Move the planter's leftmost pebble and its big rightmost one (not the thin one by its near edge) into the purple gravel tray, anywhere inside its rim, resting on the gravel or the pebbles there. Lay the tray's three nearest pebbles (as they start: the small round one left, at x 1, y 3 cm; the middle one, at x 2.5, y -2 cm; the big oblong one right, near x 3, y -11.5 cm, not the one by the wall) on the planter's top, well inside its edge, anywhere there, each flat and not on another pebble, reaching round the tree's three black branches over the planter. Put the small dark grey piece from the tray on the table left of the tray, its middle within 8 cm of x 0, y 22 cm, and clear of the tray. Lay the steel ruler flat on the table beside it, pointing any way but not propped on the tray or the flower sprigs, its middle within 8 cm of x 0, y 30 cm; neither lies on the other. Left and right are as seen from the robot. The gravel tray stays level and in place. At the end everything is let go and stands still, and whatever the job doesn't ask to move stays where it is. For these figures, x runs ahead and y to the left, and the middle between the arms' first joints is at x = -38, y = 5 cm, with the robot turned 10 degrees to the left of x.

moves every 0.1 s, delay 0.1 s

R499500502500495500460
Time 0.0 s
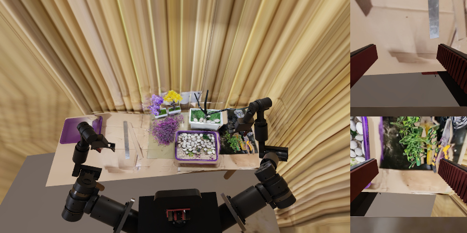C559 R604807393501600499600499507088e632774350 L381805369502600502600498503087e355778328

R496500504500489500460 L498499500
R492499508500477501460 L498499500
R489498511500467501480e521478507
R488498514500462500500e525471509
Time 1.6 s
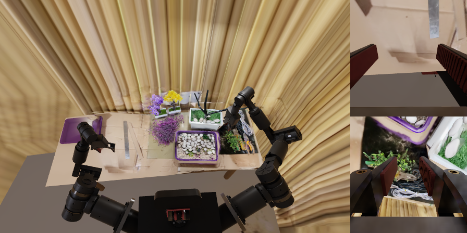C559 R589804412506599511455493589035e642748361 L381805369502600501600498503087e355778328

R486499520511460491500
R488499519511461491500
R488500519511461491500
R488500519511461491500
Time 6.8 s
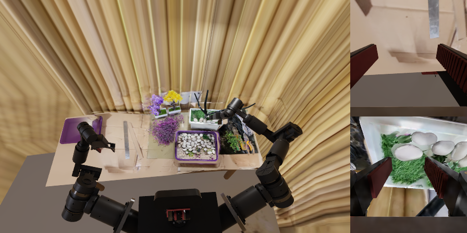C559 R573816438498590544400500496052e644747360 L381805369502600501600498503087e355778328

R500502500
hold
hold
R500502496
R500503493
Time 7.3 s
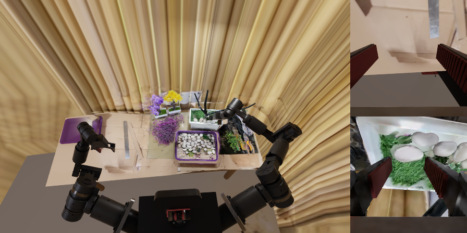C559 R573817438498590544400500496052e644747360 L381805369502600501600498503087e355778328

R500502495500500500460
R500501498500500500460
R500500499500500500460
R500500500500500500460
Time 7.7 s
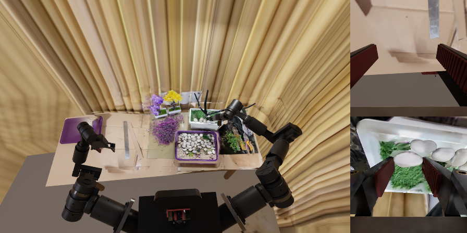C559 R572818436498590544400499496044e645748359 L381805369502600501600498503087e355778328

R500500500500500500460
R500493496
R500485493
R497475481500502500490
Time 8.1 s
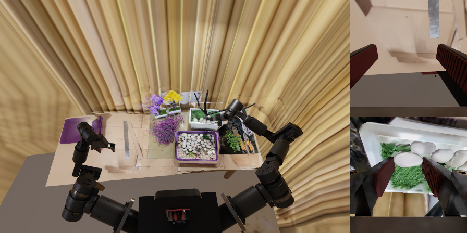C559 R573817435498590544400500496044e645747359 L381805369502600501600498503087e355778328

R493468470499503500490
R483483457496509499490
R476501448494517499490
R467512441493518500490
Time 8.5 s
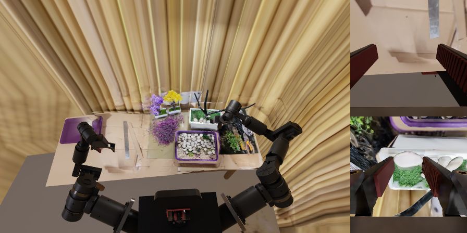C559 R570809421504591540401500510036e640746362 L381805369502600501600498503087e355778328

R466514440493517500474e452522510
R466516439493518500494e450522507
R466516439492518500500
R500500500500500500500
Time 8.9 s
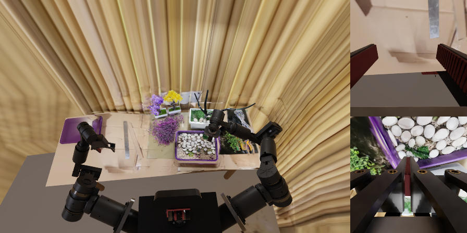C559 R559816396514595528408502539000e623754365 L381805369502600501600498503087e355778328

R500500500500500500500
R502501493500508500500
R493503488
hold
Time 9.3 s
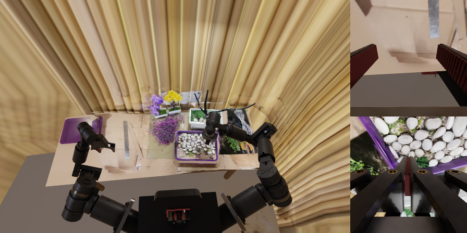C559 R557817392515595526409503542000e618757365 L381805369502600501600498503087e355778328

hold
R500500500500500500540
R500500500500500500540
R500500500500500500540
R500500500500500500534
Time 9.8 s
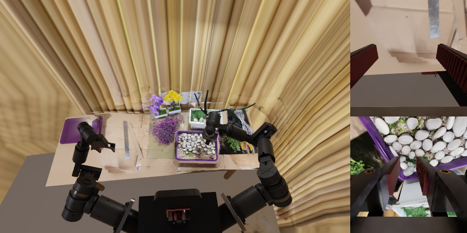C559 R557817392515595526409503542033e618757365 L381805369502600501600498503087e355778328

R500500500500500500520
R499500500500500500511
hold
hold
